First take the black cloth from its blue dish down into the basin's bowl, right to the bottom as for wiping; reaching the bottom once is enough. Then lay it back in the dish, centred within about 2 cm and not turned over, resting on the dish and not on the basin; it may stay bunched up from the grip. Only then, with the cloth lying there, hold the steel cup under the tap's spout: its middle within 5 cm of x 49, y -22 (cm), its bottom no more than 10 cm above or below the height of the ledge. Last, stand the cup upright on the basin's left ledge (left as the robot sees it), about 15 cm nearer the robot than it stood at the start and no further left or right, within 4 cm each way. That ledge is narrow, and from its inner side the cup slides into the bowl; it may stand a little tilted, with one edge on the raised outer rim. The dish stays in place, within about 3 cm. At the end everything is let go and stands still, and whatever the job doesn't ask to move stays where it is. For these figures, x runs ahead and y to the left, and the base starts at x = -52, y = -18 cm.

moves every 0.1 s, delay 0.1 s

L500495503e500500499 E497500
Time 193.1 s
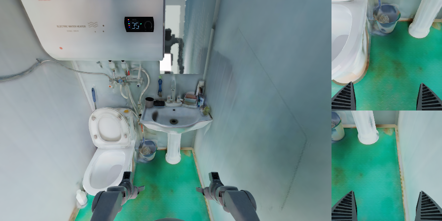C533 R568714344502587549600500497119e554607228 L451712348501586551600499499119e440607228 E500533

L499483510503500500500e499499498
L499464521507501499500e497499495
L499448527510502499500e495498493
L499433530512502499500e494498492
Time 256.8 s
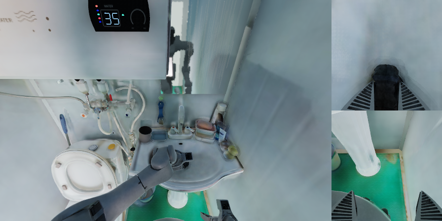C532 R564713314501587548600500498119e551598201 L526677371533583545508545411043e436596280 E500533

L499502500
hold
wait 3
L491491506500498500500e495496504
L472465523502495501500e481486515
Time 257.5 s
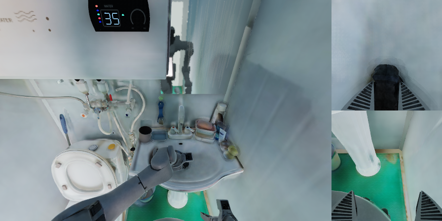C532 R564713314501587548600500498119e551598201 L525677371532584545508544411043e433594282 E500533

L452434538505492501500e466473526
L442412542507491500500e455461531
L441409532506491500500e453455528
L450421519505492500500e460457521
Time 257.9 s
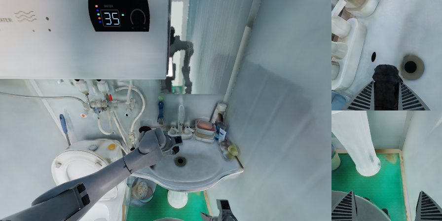C532 R564713314501587548600500498119e551598201 L502644384526581553520550415043e420582291 E500533

L468448509503495500500e474470512
L486476503e488486505
L498493500
L502498499
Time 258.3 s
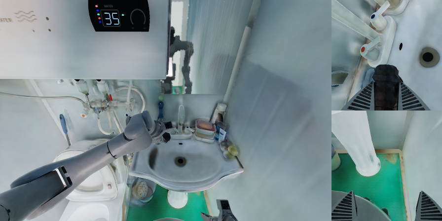C532 R564713314501587548600500498119e551598201 L496635386523580556523551417043e413575295 E500533

L502498499
L502499499
L502499499
L502499499
L502499499
L502499499
L501499499
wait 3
L500500505
L500500511498501500500
L499500516497501500500
L499499517
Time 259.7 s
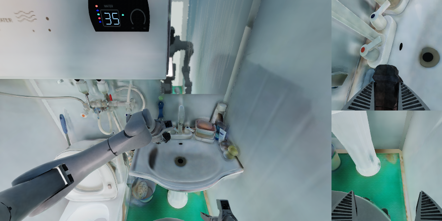C532 R564713314501587548600500498119e551598201 L496635389524581553522549415043e414574296 E500533

L499499516498500499500
L500500515497500499500
L499499516497500500500
L500499516
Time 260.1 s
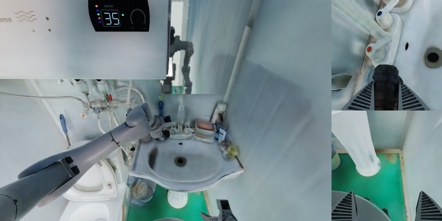C532 R564713314501587548600500498119e551598201 L495636394525583549522545413043e416571299 E500533

L499498517498501500500
L500500515497501499500
L499498513
L499502510497501500500e502485510
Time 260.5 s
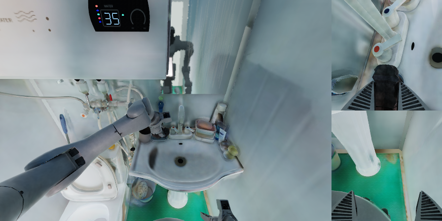C532 R564713314501587548600500498119e551598201 L494636400526585547521542412043e418567303 E500533

L498505508495502500500e502481512
L492501513496501500500
L493502511496501500500
L497503507495501500500
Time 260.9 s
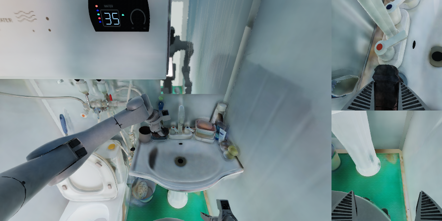C532 R564713314501587548600500498119e551598201 L493639403527588540520535408042e419562306 E500533

L499503507496501500500
L500501505
L500502502497501499500e500486506
L499505500496502499500e500483508
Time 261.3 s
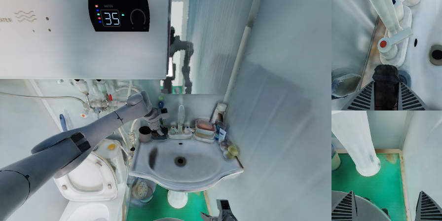C532 R564713314501587548600500498119e551598201 L494641403529590533518529406042e420559309 E500533

L492500508498501500500
L495501505498501500500
L498503502497501500500
L500503501497501500500
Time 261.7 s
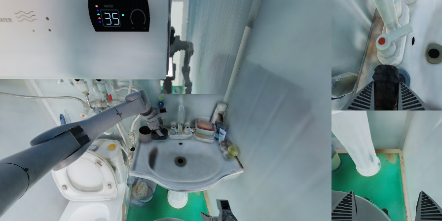C532 R564713314501587548600500498119e551598201 L492642404529591529517525405042e421554311 E500533

L500502501498501500500
L500502500498501500500e502487505
L500502500498501500500e502486506
L495497507
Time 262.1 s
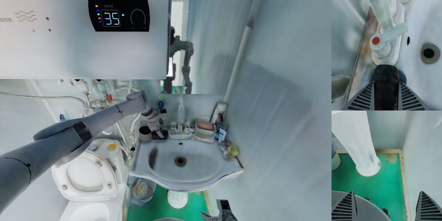C532 R564713314501587548600500498119e551598201 L492644404530592525515522404042e423552312 E500533

L497499504499500500500
L498502501
L500502501498501500500
L501503500e505490504
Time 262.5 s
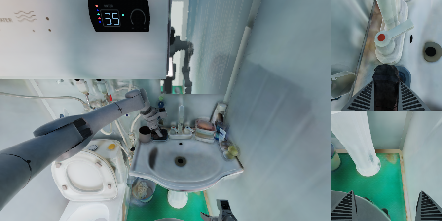C532 R564713314501587548600500498119e551598201 L491645404530593523515519403042e424549314 E500533

L501502500498501499500e504489504
L497498504
L497500504499500500500
L499503501498500500500
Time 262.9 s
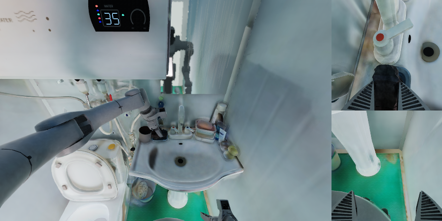C532 R564713314501587548600500498119e551598201 L491645405531593521514517403042e425547315 E500533

hold
hold
Le502494502
Le502494502
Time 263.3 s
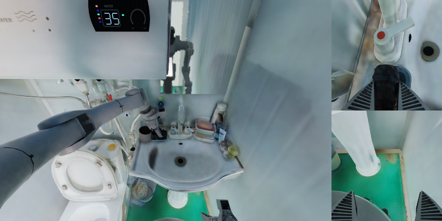C532 R564713314501587548600500498119e551598201 L492646404531593519514516402042e426546315 E500533

L497498503
L498499502
L498500501
hold
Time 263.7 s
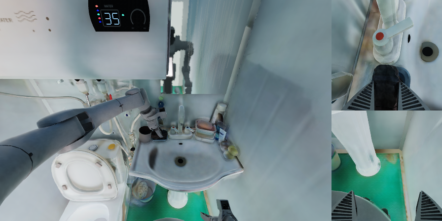C532 R564713314501587548600500498119e551598201 L491646404531593520514516402042e426545316 E500533

hold
hold
hold
L500500500499501500522
L500500500499501500522
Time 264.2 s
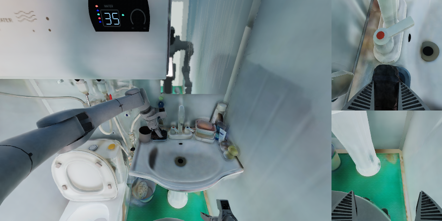C532 R564713314501587548600500498119e551598201 L491646405531593519514516402052e426545316 E500533

L501499500500500500512
L502499499
hold
hold
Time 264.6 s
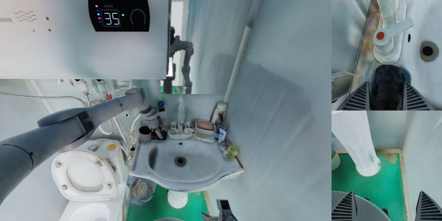C532 R564713314501587548600500498119e551598201 L491645405531593519514516402062e427544316 E500533

hold
hold
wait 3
L500496500505498501511
L500492500511496501511
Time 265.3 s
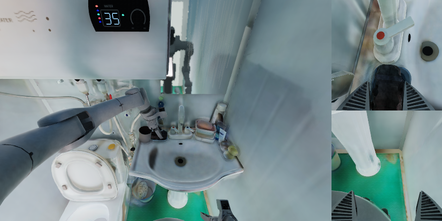C532 R564713314501587548600500498119e551598201 L492644405531593523515519403067e424546314 E500533

L496491497514495502510
L494492495514494502506
L496492492513495502509
L496493490512496502507
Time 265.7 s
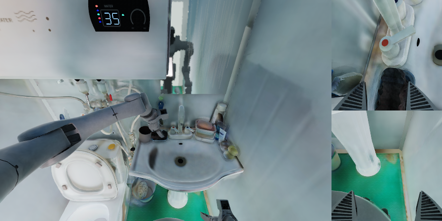C532 R564713314501587548600500498119e551598201 L492639405526586544521539410079e415553309 E500533

L497495492508497501500
L497497490506498501512
L496495489507499501511
L496496486507500500506
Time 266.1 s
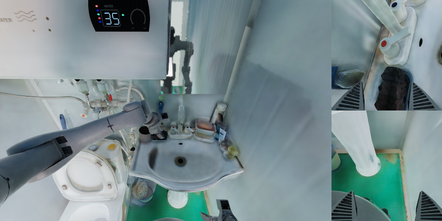C532 R564713314501587548600500498119e551598201 L491636401524581554523549416091e410558304 E500533

L495496486507500500500
L495499489505499501500
L496499490504500501513
L497497490505500501513
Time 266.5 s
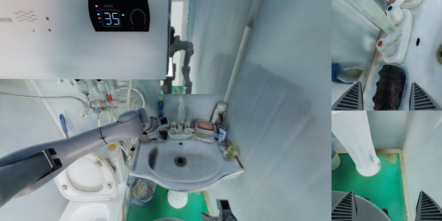C532 R564713314501587548600500498119e551598201 L491634396524576561523556421097e406563298 E500533

L495497490505500500507
L496498490504500500500
L496499491504500501500
L497498492504500501500
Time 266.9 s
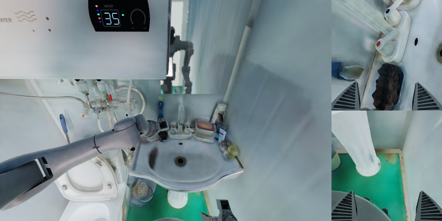C532 R564713314501587548600500498119e551598201 L490633393523572566523562425103e404565295 E500533

L497499492
L497499493502500500500
L497498495503500500500e496508490
L497499495503500500509e497509490
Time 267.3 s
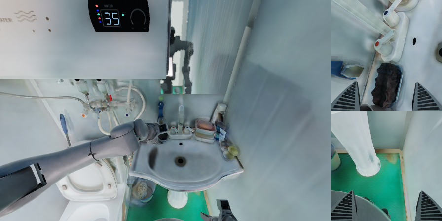C532 R564713314501587548600500498119e551598201 L489631391523569569523565427103e402567292 E500533

L500502493501501500509
L499500495502501500505
L498497498
L499498497
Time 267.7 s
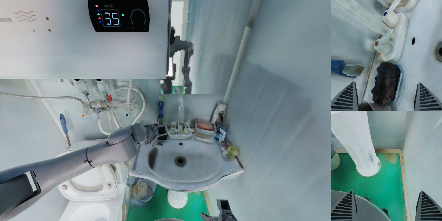C532 R564713314501587548600500498119e551598201 L489632388524568570522566428111e401569289 E500533

L499497498502500501500
L498498498e500506494
L498500497e500507493
L501501496501500500500
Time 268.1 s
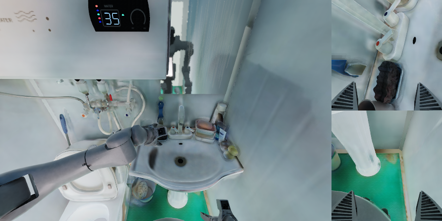C532 R564713314501587548600500498119e551598201 L488631387523567571522567430111e401570288 E500533

L501500497
L500499498
L499498498502500500500
L498498498
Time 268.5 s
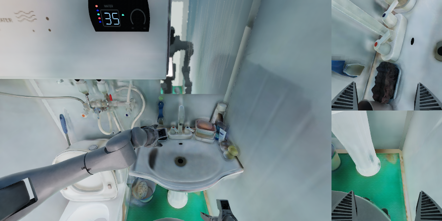C532 R564713314501587548600500498119e551598201 L488631386523565572522569431111e401572286 E500533

L499499498
L498498499501500500500
L498498499e498505492
L498499499502500500500
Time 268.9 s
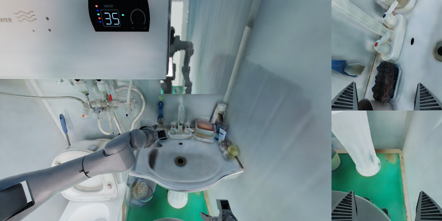C532 R564713314501587548600500498119e551598201 L487630385523564573522570432111e400573285 E500533

L502502497
L502500498
L501498501
hold
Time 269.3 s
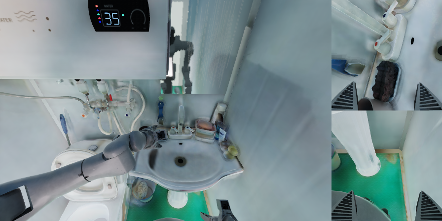C532 R564713314501587548600500498119e551598201 L488631385524564573522570432111e400574283 E500533

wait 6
L502501499500501499500e499500498
L508504495499501496500e499505493
L515510490497501492500e499512484
L522514484495501487500e499518476
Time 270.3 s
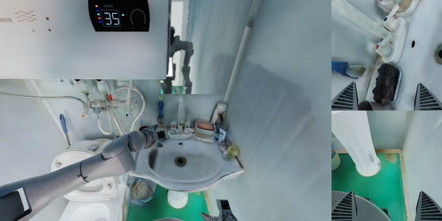C532 R564713314501587548600500498119e551598201 L491630384528562573526569432111e400576279 E500533

L525515480495500482500e498522466
L521513479495498479500e497523458
L513511480495496477500e497522451
L502507483495492475500e497520446
